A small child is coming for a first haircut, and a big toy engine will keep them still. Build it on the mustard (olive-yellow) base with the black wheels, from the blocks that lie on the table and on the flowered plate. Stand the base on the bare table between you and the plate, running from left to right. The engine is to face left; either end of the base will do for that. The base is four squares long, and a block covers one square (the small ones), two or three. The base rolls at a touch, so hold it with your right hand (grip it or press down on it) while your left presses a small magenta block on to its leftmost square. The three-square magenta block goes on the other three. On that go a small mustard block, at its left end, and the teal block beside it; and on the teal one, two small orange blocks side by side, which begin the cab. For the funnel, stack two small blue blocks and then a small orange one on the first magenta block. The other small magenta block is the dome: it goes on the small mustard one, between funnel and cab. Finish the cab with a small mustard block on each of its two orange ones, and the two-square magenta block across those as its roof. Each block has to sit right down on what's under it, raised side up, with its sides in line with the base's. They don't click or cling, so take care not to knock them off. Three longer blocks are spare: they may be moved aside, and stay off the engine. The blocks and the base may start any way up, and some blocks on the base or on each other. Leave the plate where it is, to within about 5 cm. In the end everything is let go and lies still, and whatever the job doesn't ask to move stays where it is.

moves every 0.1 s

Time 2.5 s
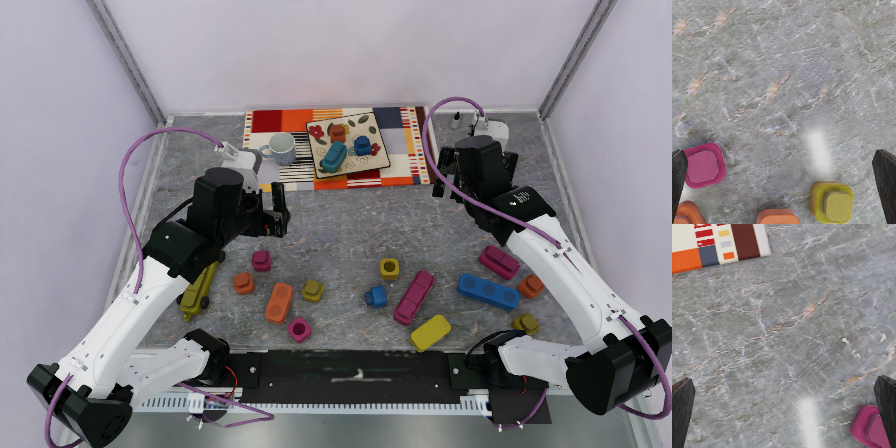C560 R563682379514554583599498485086 L464681357531554578595483474086

L494500501499499502492
L488500503498499504492
L472510504495499509494
L458517506493499513500
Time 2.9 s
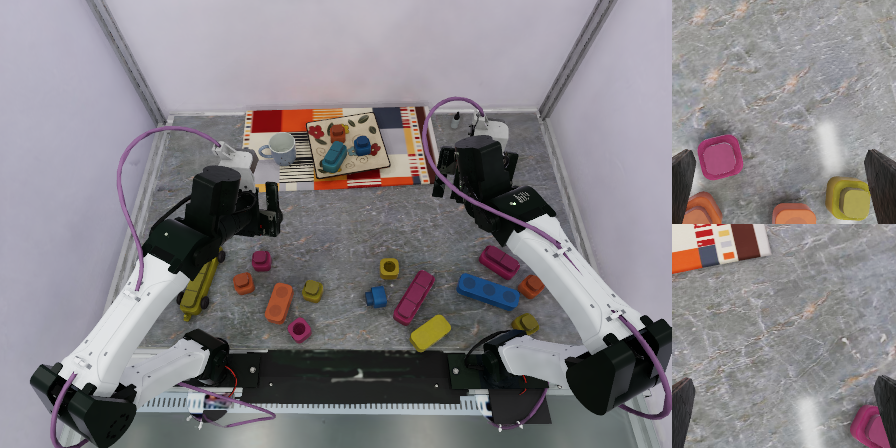C560 R563682379514554583599498485086 L459684359525558577597487478079

L443528501490500516500
L435539496486502517500
L433551485483506516500
L434558476480510514500
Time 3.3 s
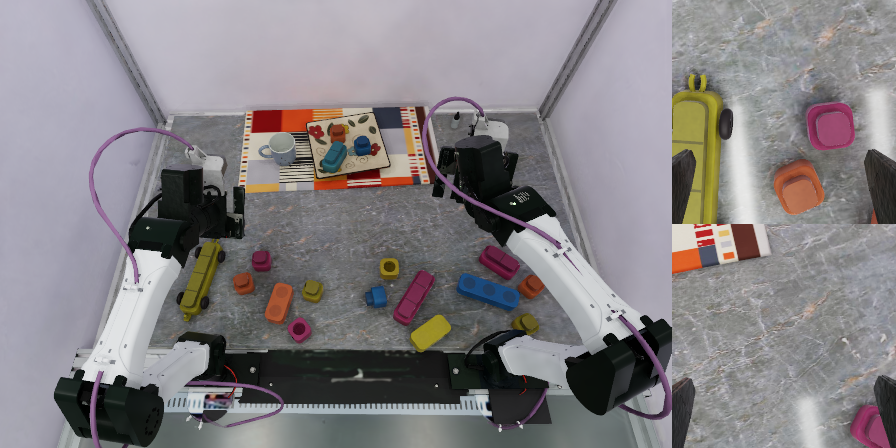C560 R563682379514554583599498485086 L436696358509571570599500487079

L445556470481512509500
L453551468484513505500
L468542471488512501500
L477536475492511499500
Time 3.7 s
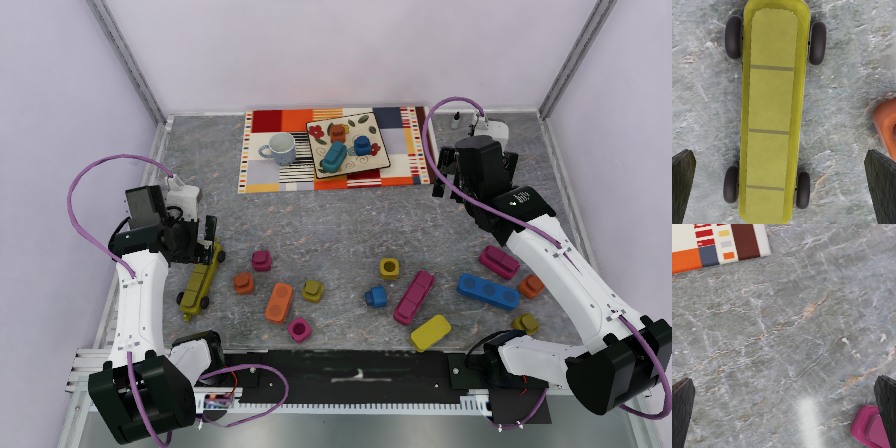C560 R563682379514554583599498485086 L417711348505583555599503486079

L489526483495509498500
L495521489497507497500
L501513495499506497500
L502510499500505497500
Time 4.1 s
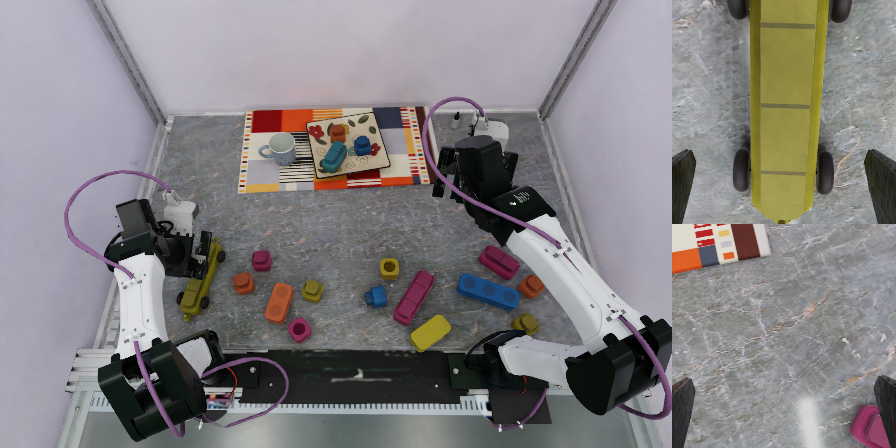C560 R563682379514554583599498485086 L414718343508586550598501482079

L503504502502504498500
L504501504502504498500
L504500504502503498500
L504499504502503498500
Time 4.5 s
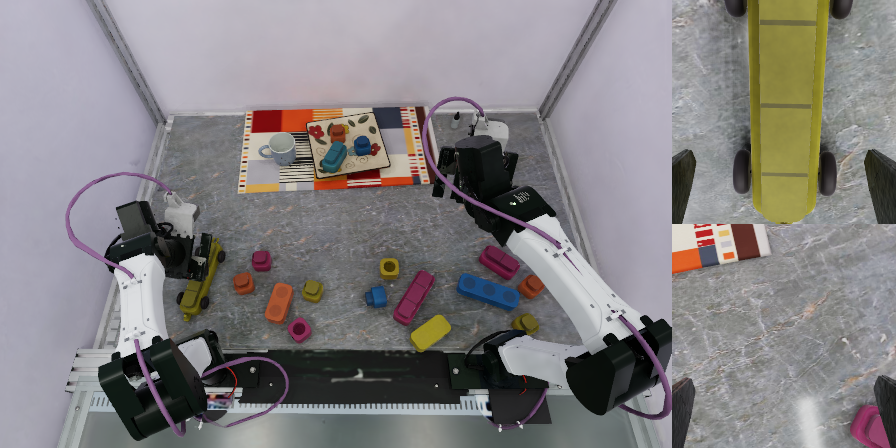C560 R563682379514554583599498485086 L414719343509586550598501481079

L504499503502502498500
L504499503502502498500
L503499503502502498500
L502500502
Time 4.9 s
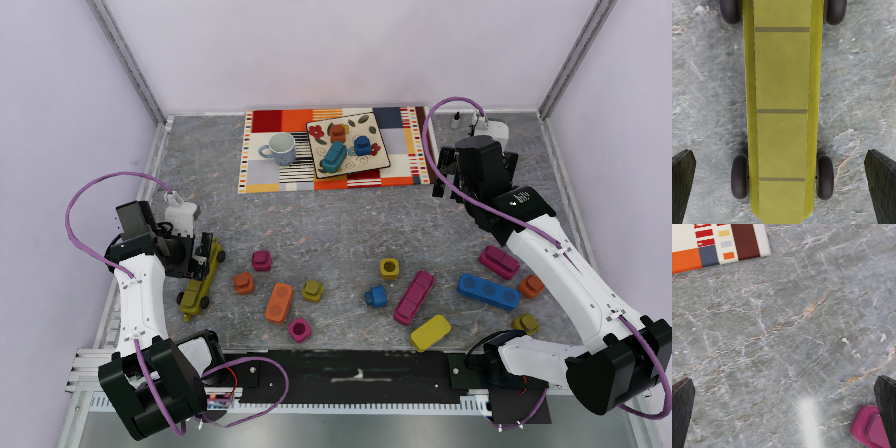C560 R563682379514554583599498485086 L415719344511586551598500479079

hold
hold
hold
hold
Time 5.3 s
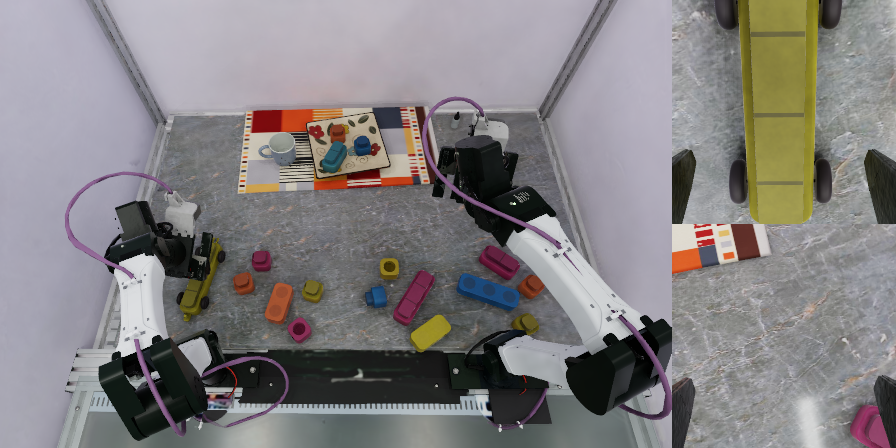C560 R563682379514554583599498485086 L415719344512585551598499479079

hold
L499505499
L499511499
L500522501
L501526504
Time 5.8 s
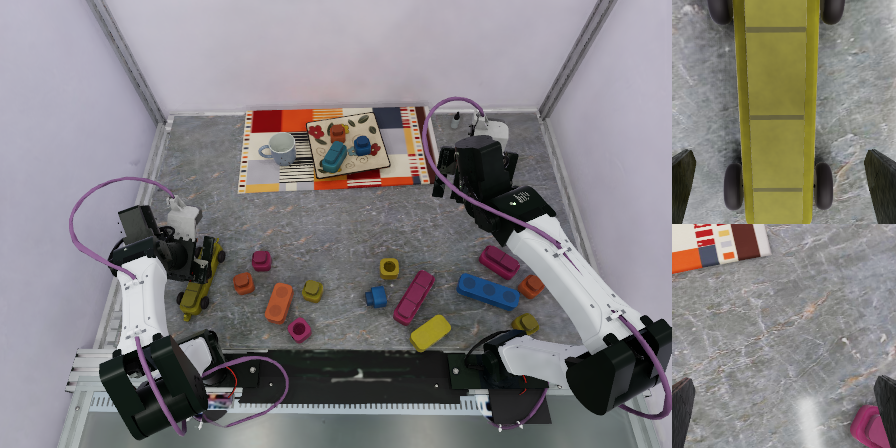C560 R563682379514554583599498485086 L415723343512586550598499479079

L501525506
L499520508
L498514510503500501500
L499511510503500501500
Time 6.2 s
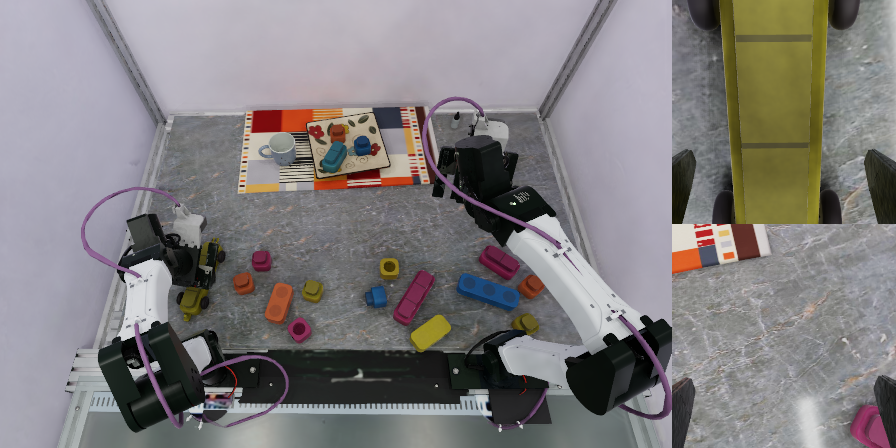C560 R563682379514554583599498485086 L415731343512586549598498479079

L499509509
L500506507
L501506506
L501506505
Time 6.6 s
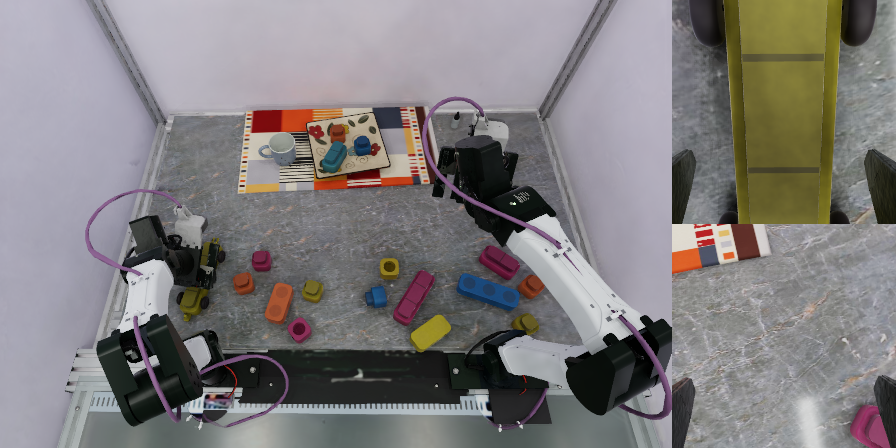C560 R563682379514554583599498485086 L414734344512585551598499479079

L502507504
L502506504
L502505504
L502502503
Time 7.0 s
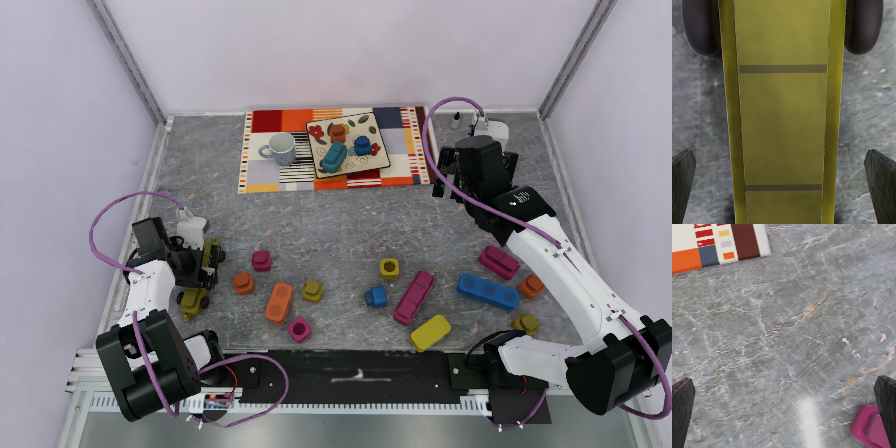C560 R563682379514554583599498485086 L414736345512585551598499478079

L502501503
L502500502
L502500502
L502500501
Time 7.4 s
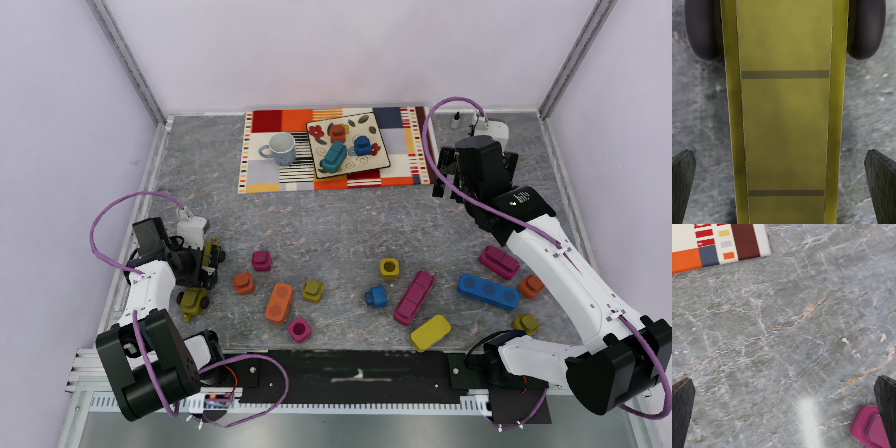C560 R563682379514554583599498485086 L414736345512585551598500478079

L503500500
L502500500
hold
hold
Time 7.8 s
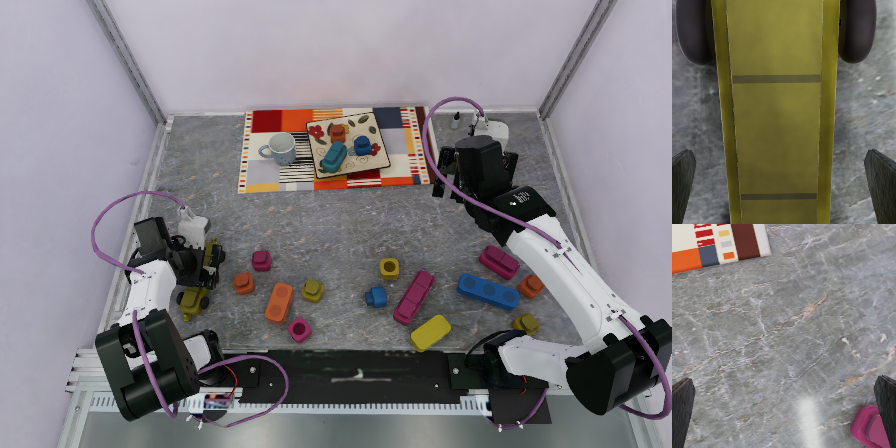C560 R563682379514554583599498485086 L415736345512585551598499478079

hold
hold
L499500500500499501460
L499500500500500501460
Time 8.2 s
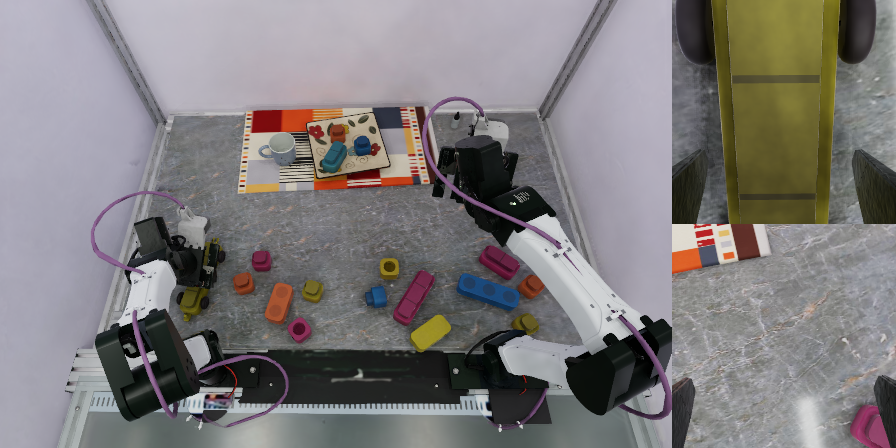C560 R563682379514554583599498485086 L415736345512585551598499479055

L499500500500500501460
L498500500500500501483
L498500500500500501483
L498500500500500501483
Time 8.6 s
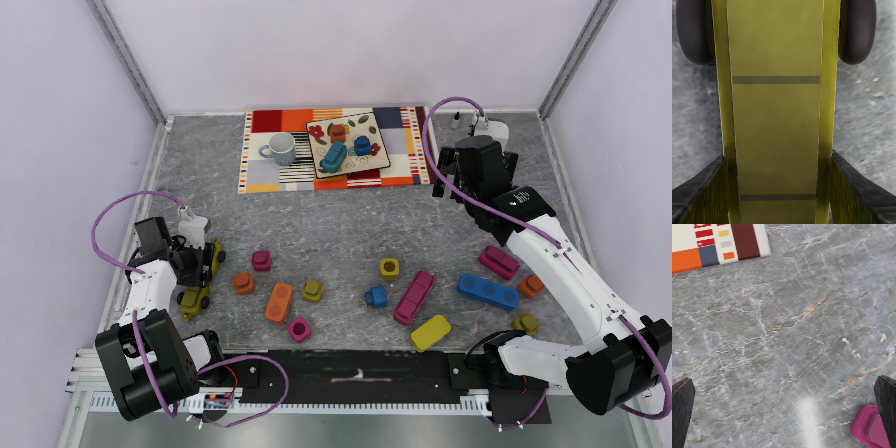C560 R563682379514554583599498485086 L415736346512585551598499479042

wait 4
L499496499501500501490
L500492499503500501490
L501482501506501503490
L503473502510502504490
L514460512511510504490
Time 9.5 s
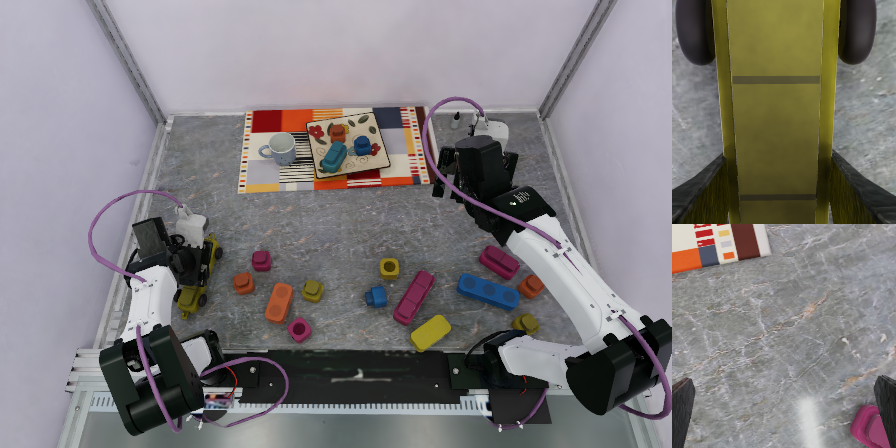C560 R563682379514554583599498485086 L415732346509582557598504479042

L525451522511519504490
L541446536508530503490
L550441547508536504490
L562448550506540502490
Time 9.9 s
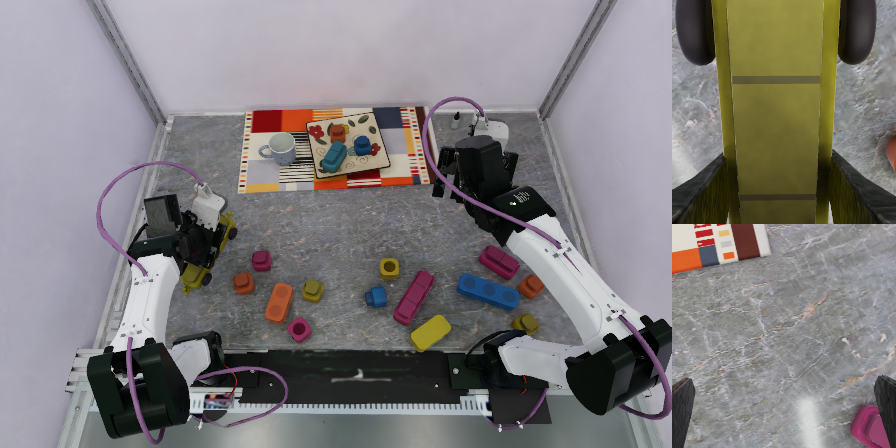C560 R563682379514554583599498485086 L425718357520578559588512454042

L570456547504541501490
L576467541502540500490
L580471538501539500490
L585480532501538499490
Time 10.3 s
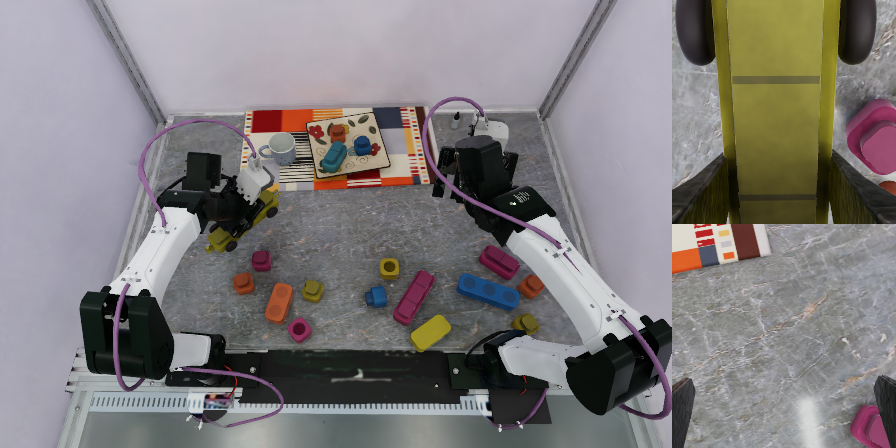C560 R563682379514554583599498485086 L446711371539579547563514423042

L588486528500537499490
L589495520499535498490
L590501516498534498490
L588510508497531498490
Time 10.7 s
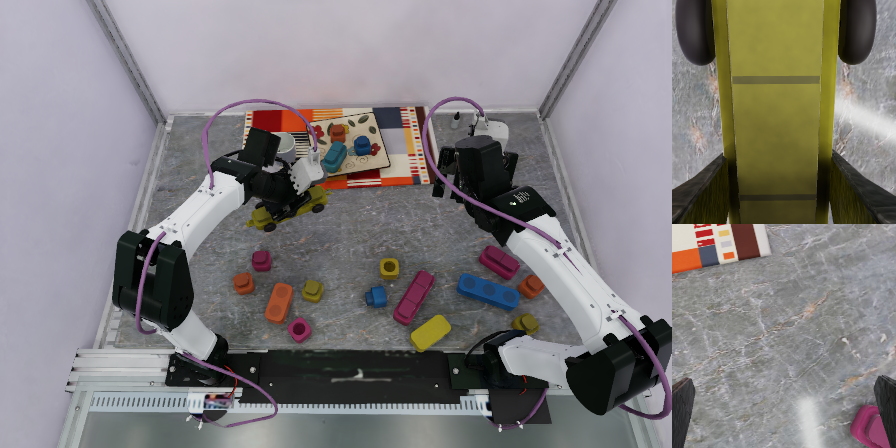C560 R563682379514554583599498485086 L471713379551582528533512406042

L587516503497530499490
L580524497496526499490
L573528494495524499490
L556530494494518499490
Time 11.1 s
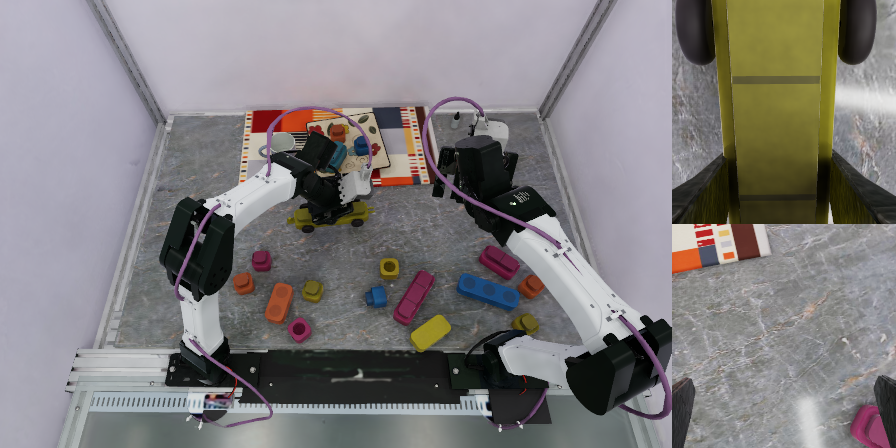C560 R563682379514554583599498485086 L493725378552585510508507401042

L543529495494514499490
L527521497495509498490
L518514499496506497490
L514505501498504496490
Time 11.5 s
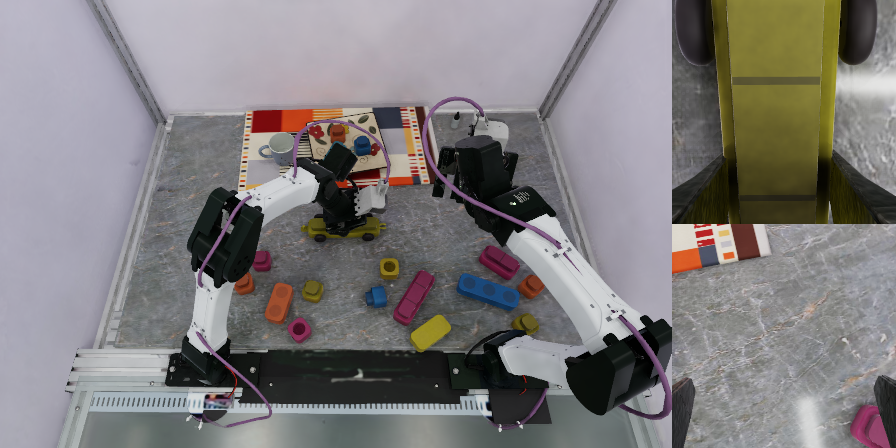C560 R563682379514554583599498485086 L499735377549587501501500400042

L513500503499504496490
L510502502499503497490
L509503500498503498490
L507503499498503498490
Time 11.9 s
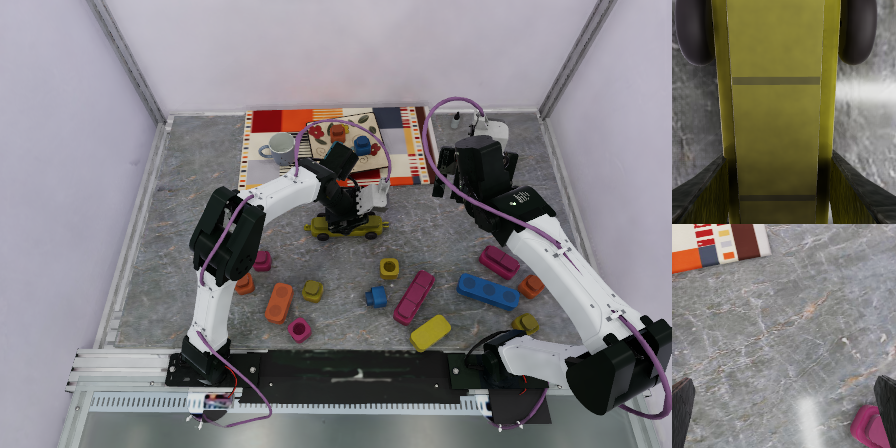C560 R563682379514554583599498485086 L500736378551586501500501400042

L505502498498503499490
L505502498498503499490
L504502498498502499490
L504502498498502499490
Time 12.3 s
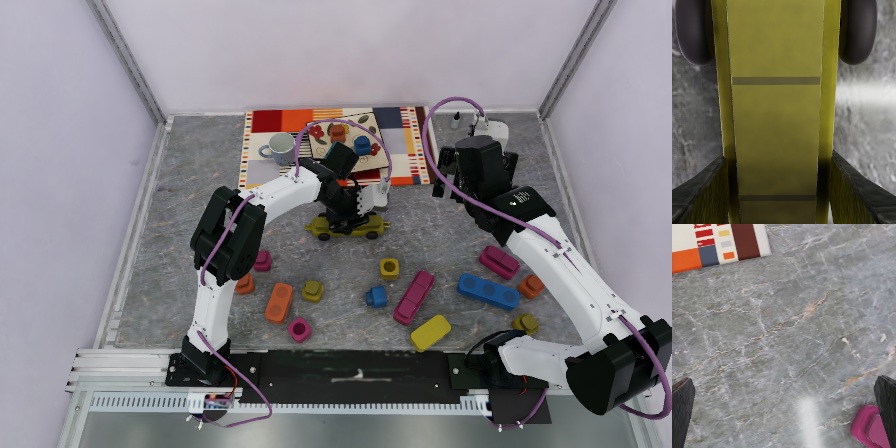C560 R563682379514554583599498485086 L501736378552585500500501400042

L503502497
L502502497
L501502496
L501501496
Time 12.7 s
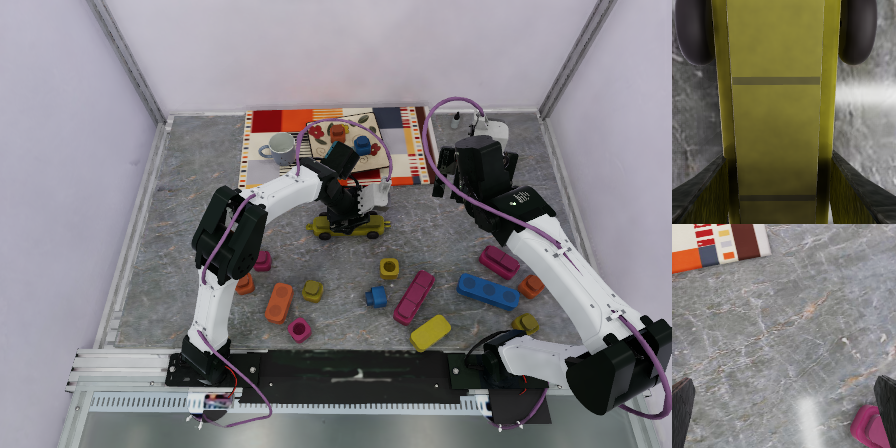C560 R563682379514554583599498485086 L501736378552585500499500400042

L500502497
L500501497
L500501497
L501501498
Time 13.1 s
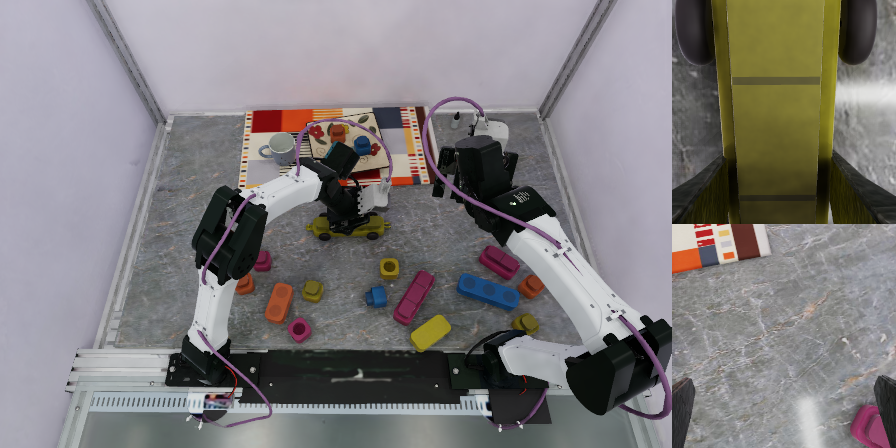C560 R563682379514554583599498485086 L501736378552585499498500400042

hold
hold
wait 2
R500500500500500500481 L500501500500500500536
R500500500500500500481 L500501500500500500536
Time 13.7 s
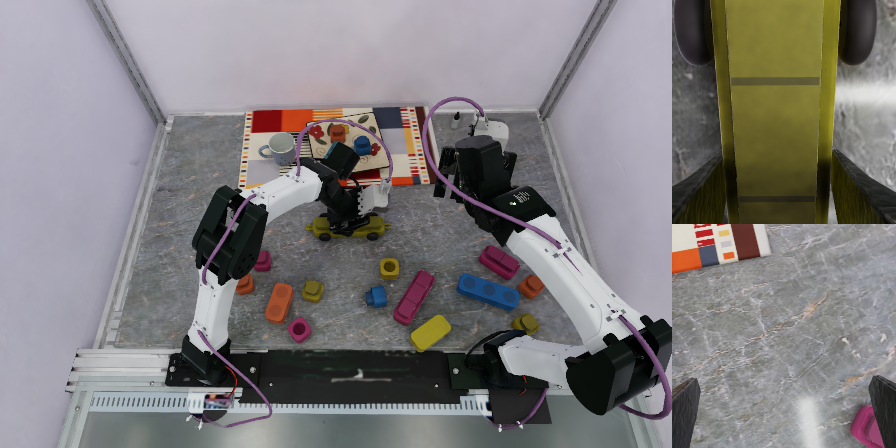C560 R563682379514554583599498485075 L501737377552585498498498400060

R500500500500500500486 L500500500500500500531
L500494501
L500494502
L500494502
L500494502
L500494502
L500494502
L500488502502500499500
L500482502503500498500
R496495500 L500470502505500497500
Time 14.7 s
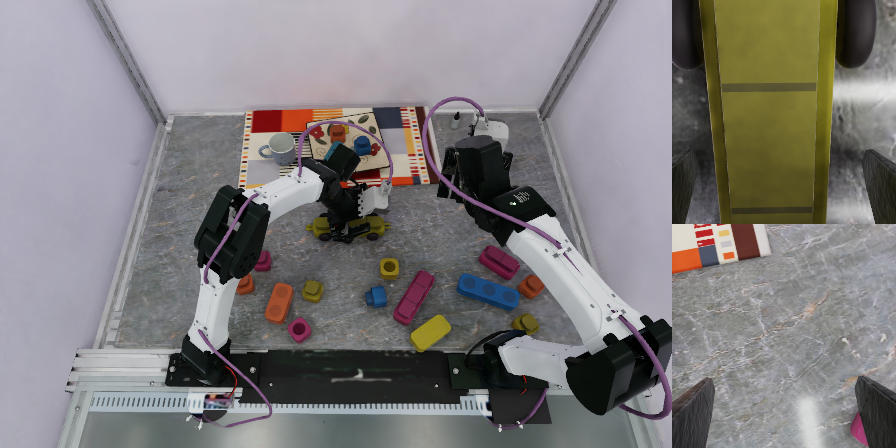C560 R563682379514554583599498485067 L501737377552586497498498400077

R493491499499498500500 L500458502507500495500
R477488499498494501500 L491443503508496494500
R462487498497490501500 L481434503508491493500
R439496493494485502500 L456435501504481495500
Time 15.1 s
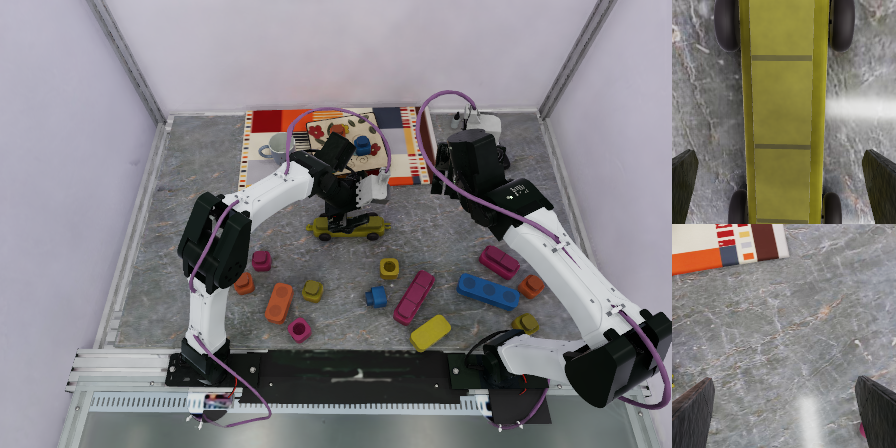C560 R556678379508555583600498491067 L501722378557582506500507400077

R426506488492482502500 L434441498499472496500
R419516480490481502500 L418457494494466498500
R418521474489481502500 L415470490491465498500
R421522468490482502500 L429484487490470500500
